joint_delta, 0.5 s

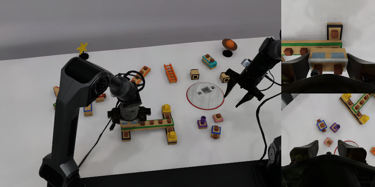R joints -9 100 -54 29 57 20, 279 -250 149, -4 40 -92, 70 66 25, 44. L joints -45 114 -52 42 24 -81, 295 107 65, 34 0 -94, 1 100 1, 63. Camera -489 151 1047, 68 -7 -73, -11 -99 0

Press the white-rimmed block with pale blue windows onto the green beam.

R500500500500500500501 L503507503507488493459
